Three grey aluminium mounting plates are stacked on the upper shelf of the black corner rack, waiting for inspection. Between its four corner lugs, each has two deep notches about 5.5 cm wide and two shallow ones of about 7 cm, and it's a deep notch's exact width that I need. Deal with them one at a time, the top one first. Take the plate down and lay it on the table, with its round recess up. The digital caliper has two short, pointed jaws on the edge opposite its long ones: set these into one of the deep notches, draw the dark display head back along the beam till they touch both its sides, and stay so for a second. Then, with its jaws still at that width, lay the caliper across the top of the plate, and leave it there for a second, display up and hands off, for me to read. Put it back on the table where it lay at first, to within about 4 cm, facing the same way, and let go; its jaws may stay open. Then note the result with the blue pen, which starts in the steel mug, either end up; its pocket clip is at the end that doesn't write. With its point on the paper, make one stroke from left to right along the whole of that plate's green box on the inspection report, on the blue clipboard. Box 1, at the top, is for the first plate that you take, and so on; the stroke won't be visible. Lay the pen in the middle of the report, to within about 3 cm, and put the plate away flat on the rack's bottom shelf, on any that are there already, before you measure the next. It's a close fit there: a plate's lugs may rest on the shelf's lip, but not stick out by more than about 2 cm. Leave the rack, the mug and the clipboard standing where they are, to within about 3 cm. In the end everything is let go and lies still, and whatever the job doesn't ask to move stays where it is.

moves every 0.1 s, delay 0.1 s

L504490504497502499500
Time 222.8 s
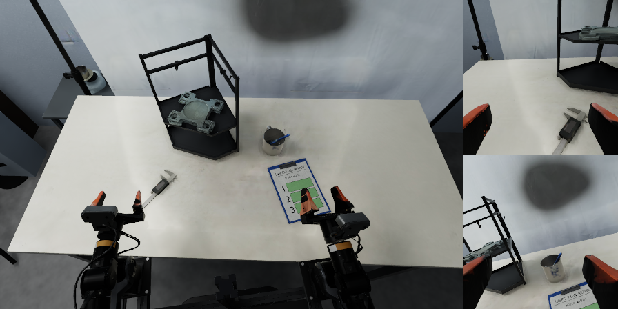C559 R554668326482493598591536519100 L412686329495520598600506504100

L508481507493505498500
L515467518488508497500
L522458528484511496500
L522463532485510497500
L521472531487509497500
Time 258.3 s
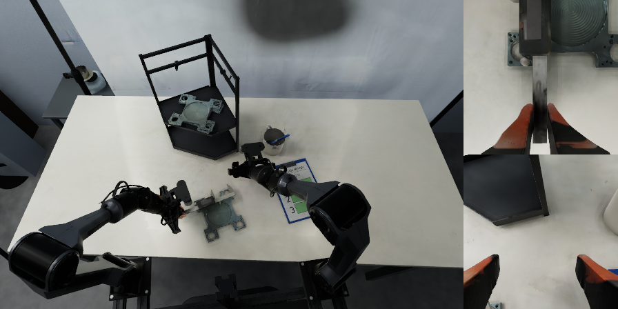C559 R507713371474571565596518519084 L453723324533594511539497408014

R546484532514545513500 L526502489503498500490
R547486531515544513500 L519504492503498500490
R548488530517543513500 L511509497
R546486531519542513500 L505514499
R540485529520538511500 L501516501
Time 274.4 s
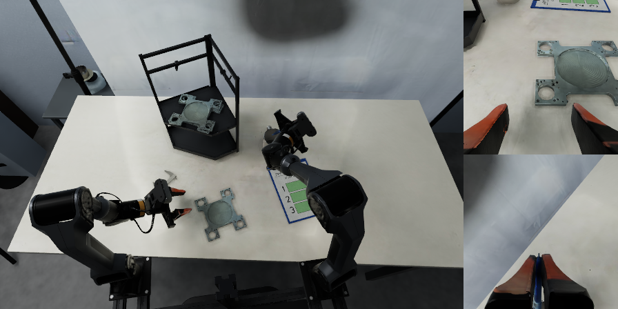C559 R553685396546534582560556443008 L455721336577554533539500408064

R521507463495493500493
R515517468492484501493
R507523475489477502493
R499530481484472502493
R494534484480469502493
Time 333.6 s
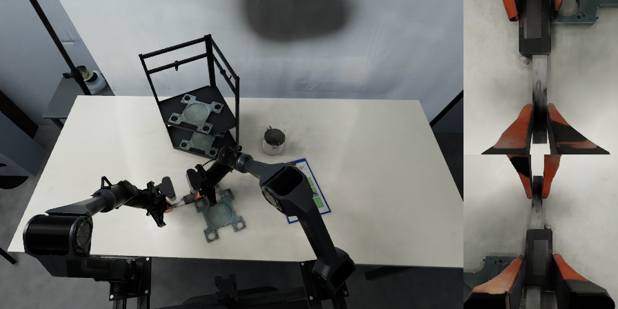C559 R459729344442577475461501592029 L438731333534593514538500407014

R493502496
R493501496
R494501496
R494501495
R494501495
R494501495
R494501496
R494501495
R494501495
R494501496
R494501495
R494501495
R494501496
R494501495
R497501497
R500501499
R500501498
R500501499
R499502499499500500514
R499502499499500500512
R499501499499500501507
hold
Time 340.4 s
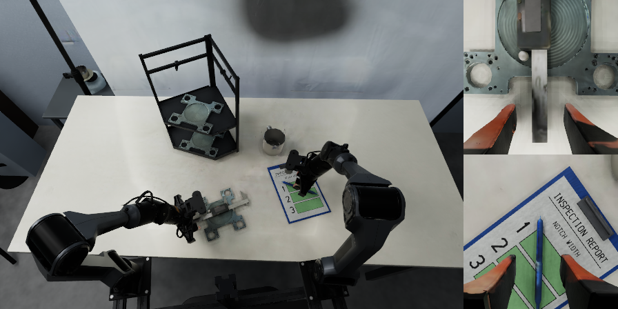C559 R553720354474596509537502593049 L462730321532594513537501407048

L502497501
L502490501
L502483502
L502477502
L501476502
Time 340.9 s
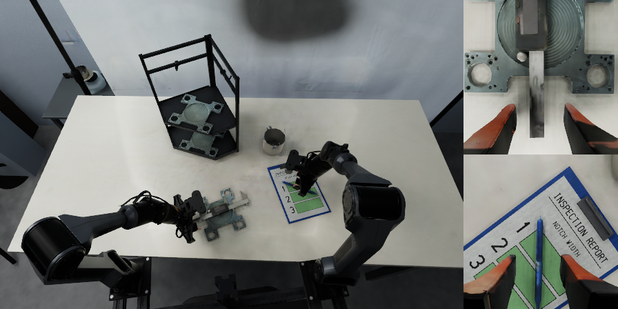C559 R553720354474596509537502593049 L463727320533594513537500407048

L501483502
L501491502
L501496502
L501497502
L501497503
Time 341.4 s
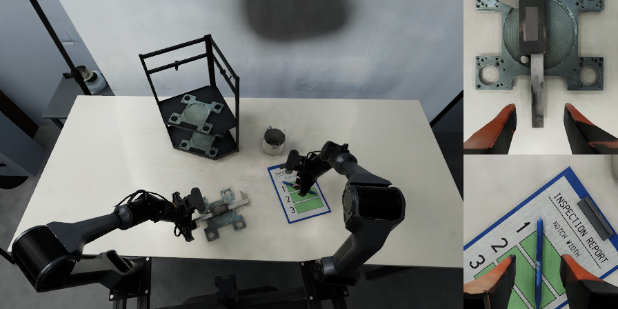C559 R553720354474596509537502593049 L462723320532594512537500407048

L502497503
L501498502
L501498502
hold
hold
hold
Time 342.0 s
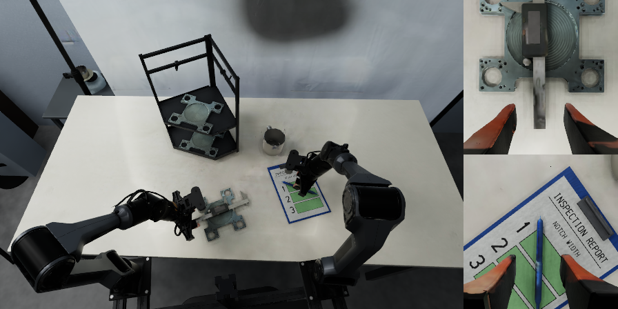C559 R553720354474596509537502593049 L463722321533594513537500407048

hold
L501507501500500500486
L502514502500499499486
L502518502500499499493
L501519501
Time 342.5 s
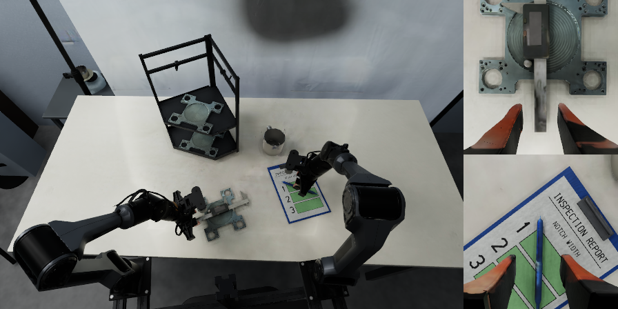C559 R553720354474596509537502593049 L463724321533593514538500407035

L500518500
L499517500
L499512500
L498508500
L498506500
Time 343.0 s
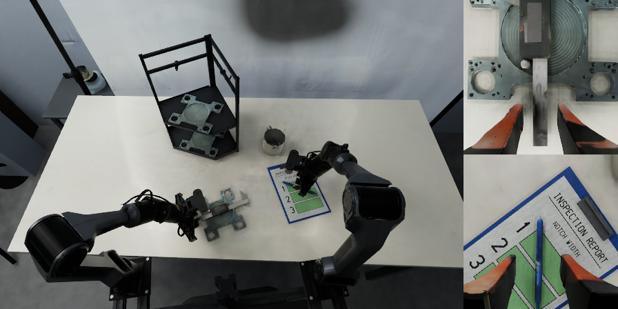C559 R553720354474596509537502593049 L464728321534593514538500407035

L498505499
L497505499499499501464
L497505499499499501464
L498504499499500501480
L498503499500500501486
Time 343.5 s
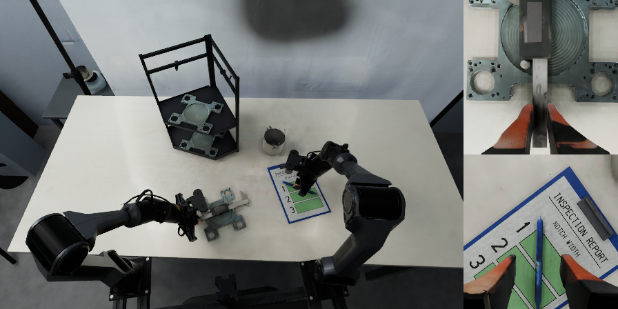C559 R553720354474596509537502593049 L464729321534593514538500407014

L498503499499499501486
L498503499499499501486
L498493498
L498483498
L494478498
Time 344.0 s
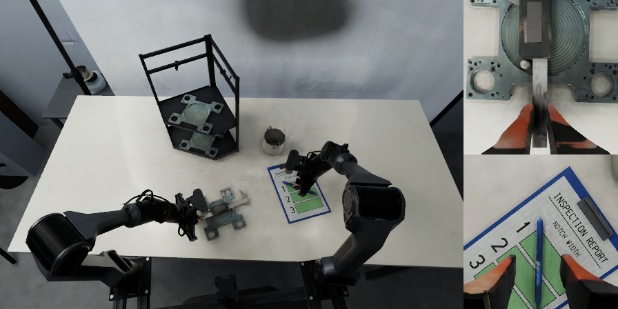C559 R553720354474596509537502593049 L464729322534593514539500408014

L493473502501499499490
L480478507502494498490
L467483511503489498490
L449489512503485498490
L438492509503483498490
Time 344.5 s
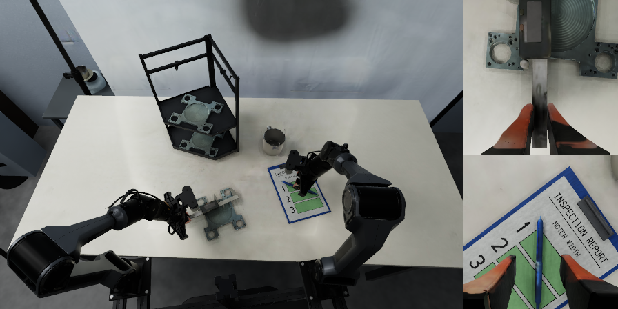C559 R553720354474596509537502593049 L454724322530594514546499411014

L435493508503483498490
L436493509503484499490
L437493509503484499490
L437493509503484499490
L443494508503486499490
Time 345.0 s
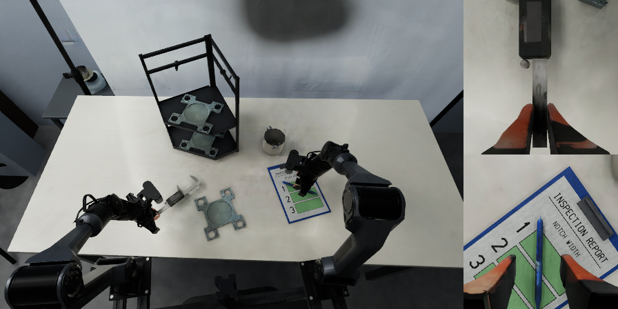C559 R553720354474596509537502593049 L426724325526594522569498427014

L449494508503488499490
L465498509503492499490
L478503508502496499490
L491508507
L495510507
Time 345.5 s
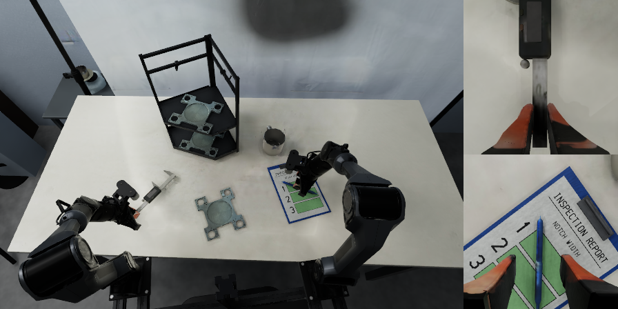C559 R553720354474596509537502593049 L410726326523594526579497439014

L496511507503499501490
L498512505
L498506505
L498501505
L499501502
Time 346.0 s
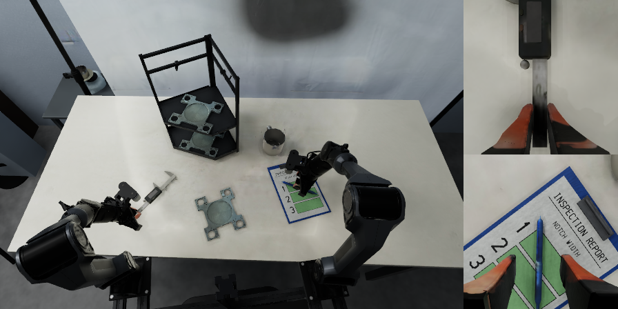C559 R553720354474596509537502593049 L409731328524593528578499438014

hold
hold
hold
R501508500499499501479 L499500500500500500526
R502516500499499501479 L499501500500500500526
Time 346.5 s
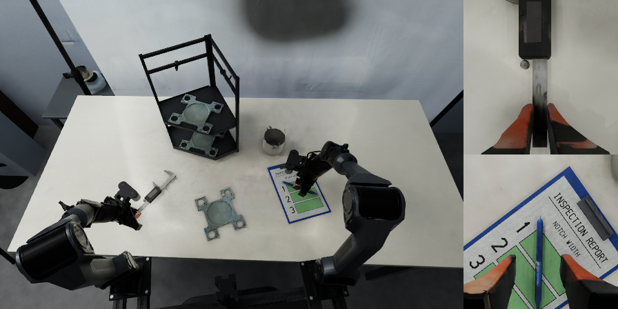C559 R553720354474596509537502593049 L409731328524593529579499438014

R502521500499498501489 L499493500500500500520
R501524499 L498485500
R500520499 L498480501502501504500
R499517499 L499476503504503507500
R499515500 L502475506509509514500
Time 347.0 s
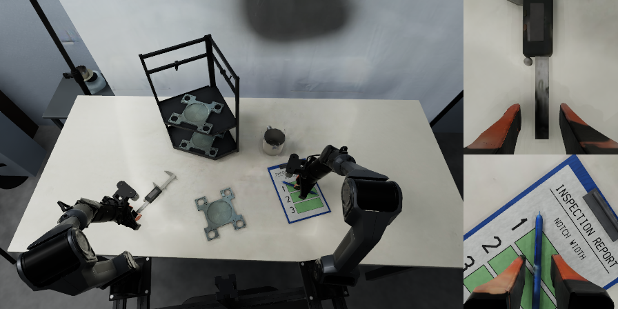C559 R554726354474596508536502593029 L408729328522593528579500439039

R499515499 L505474508513514520500
R499511499 L512476514519520524500
R499508498 L517479521523523526500
R499505499 L524481528525524521525
R499504498 L528481533526523516525
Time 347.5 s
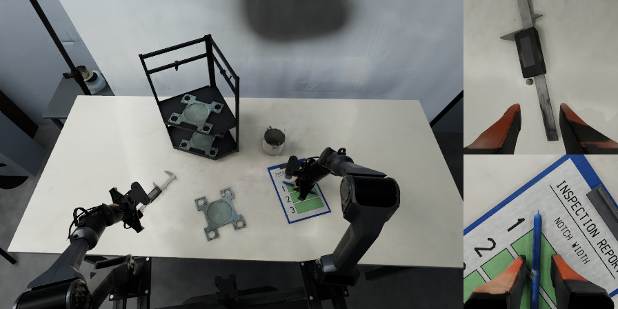C559 R554730355473596508536502593029 L413721331505589545556535425046

R499504498499500500471 L534482533525521507512
R499504498499500500471 L539483531524519500500
R499493499499500500486 L535487524518514495500
R499492499499500500493 L532492514510512490500
R499482500500500500493 L537495508506513485500
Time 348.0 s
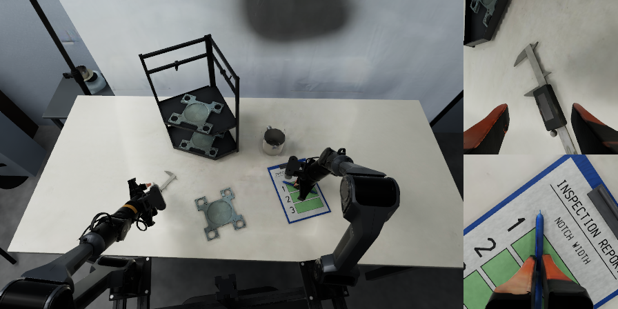C559 R554730354473596508536502593008 L425717341512573567534560428064

R499477499501496496493 L544500502500513477500
R500475499502493492493 L548501498497513471500
R500480496503486484493 L548502494489511465500
R500483494504480477493 L547503490484511463500
R501485493505475471493 L540502490480510465500
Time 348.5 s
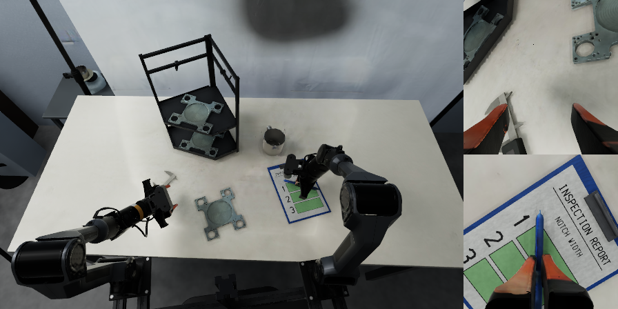C559 R554724354483598508527497596008 L443720340549567556539541418064

R502485493506472467493 L534499493480510468500
R503485493507471464493 L524498496483508475500
R504485492508471463493 L517497497487507481500
R506485492508471463493 L509497499493504490500
R506484493509471463493 L503496502498502495500
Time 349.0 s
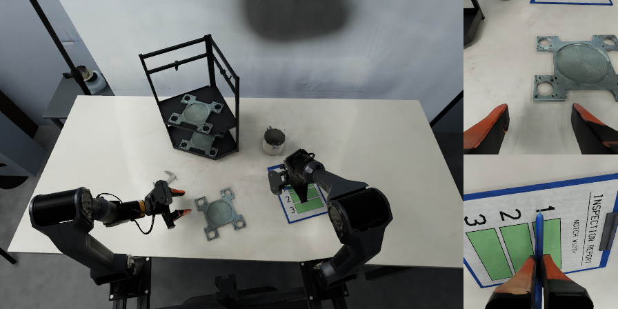C559 R553720350524596516481489598008 L455722335577555532538501407064

R505484494509473465493 L500496503
R505484496509475467493 L499496504
R504485498508480474493 L499496504
R503487499506484479493 L499497504
R503491500504491487493 L500497504
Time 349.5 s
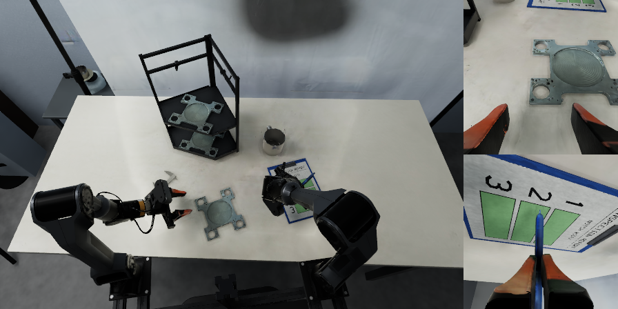C559 R554715347552577537443499582008 L455722335579554530537498407064

R503494501503496492493 L500498503
R502495502503499496493
R502496501502500497493
R502496501502500497493
R502496501502500497493
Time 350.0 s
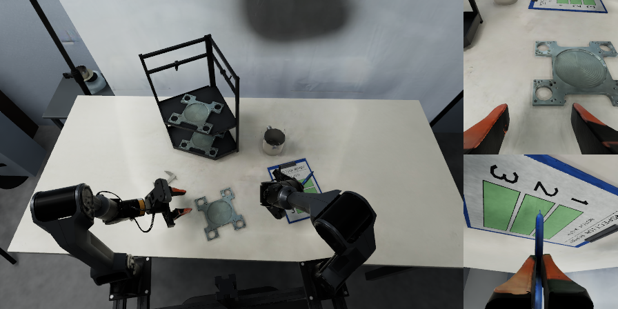C559 R554714347555572541439502579008 L455721336579553531537499407064

R502496501
R501498500
hold
hold
hold
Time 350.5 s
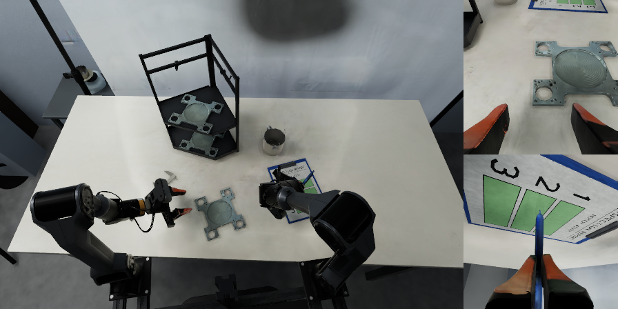C559 R555713347557571542439502579008 L455721336579553531537499407064

hold
R499504499
R498507499
R497509498
R496509499
R496509499
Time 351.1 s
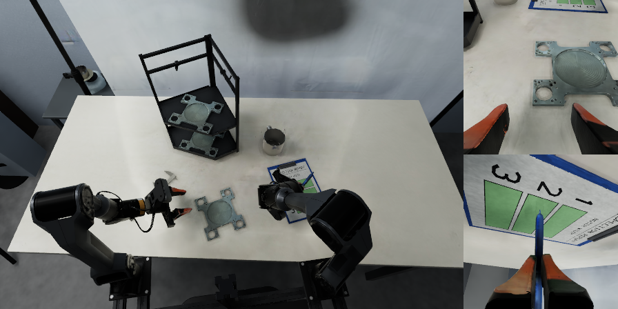C559 R555715347558570542439503580008 L455721336579553531537499407064

R496509500
R496509500
R496509501
R496507501
R496505501
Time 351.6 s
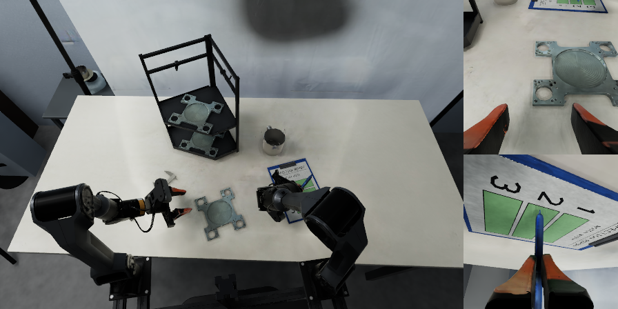C559 R555718347559569542440503580008 L455721336579553531537499407064

R496504500
R496504500
R496504500
R496504500
R497503500
R497503500
R498502500
R501502499
R504502498
R509503500
R512503501
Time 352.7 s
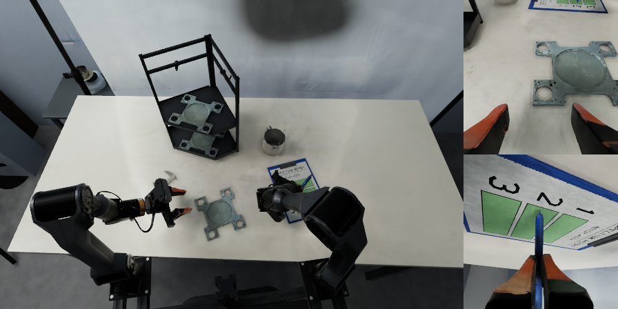C559 R555718347558569543439502579008 L455721336579553531537499407064

R517503503
R522502503
R525502503
R526503502498502499493
R527503501498502499493
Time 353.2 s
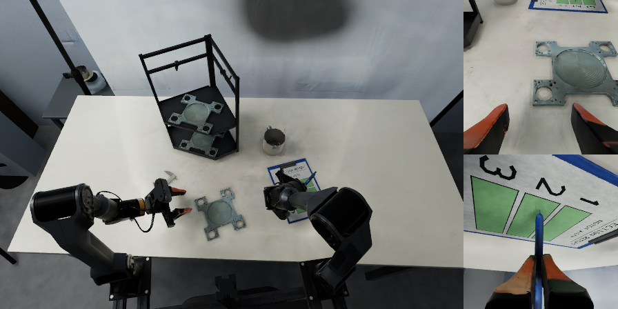C559 R558718349555570545437499578008 L455721336579553531537499407064

R527503501498502498493
R528502500498502498493
R528502500497503498493
R529503499497503498493
R529503499497502497493
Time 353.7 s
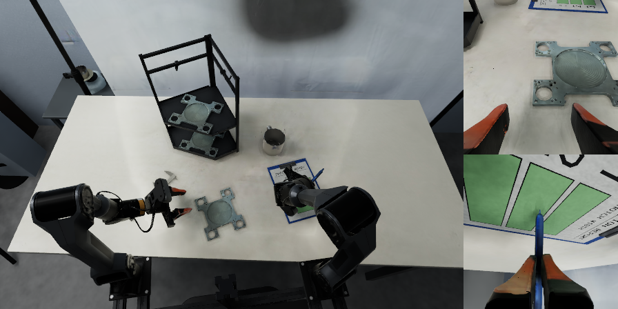C559 R564718352554571546437498578008 L455721336579553531537499407064

R529503498497501497493
R529503498497502497493
R529503498497502497493
R529503497497502497493
R529503497497502497493
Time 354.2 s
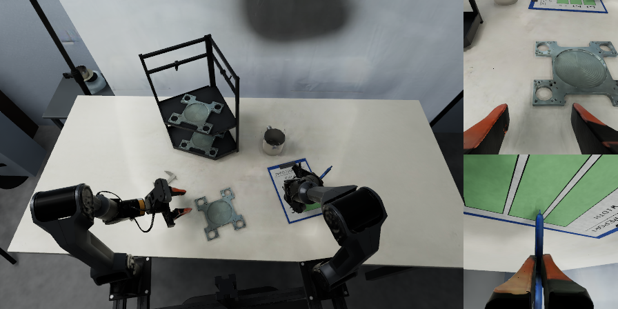C559 R572718355554571546437497578008 L455721336579553531537499407064

R528503497496502497493
R523503495496502497493
R517503493496502497493
R513503491497502497493
R512503490497502497493
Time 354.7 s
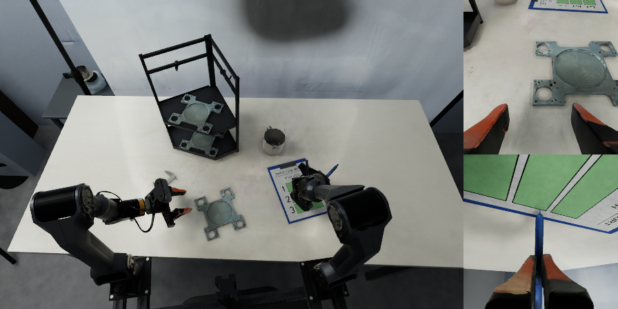C559 R577718356554571546437497578008 L455721336579553531537499407064

R512503491497502497493
R512503491497502497493
R512503491497503497493
R512503491497503497493
R515503490497503498493
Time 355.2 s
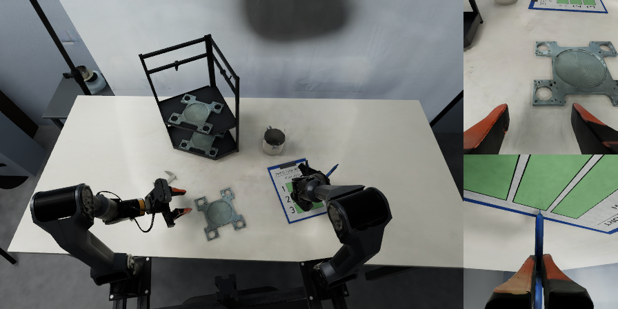C559 R577718357554571546437497577008 L455721336579553531537499407064

R518503490497503497493
R520503490497503497493
R518503490497503497493
R515503490497503498493
R513503490497503498493
R512503490497503497493
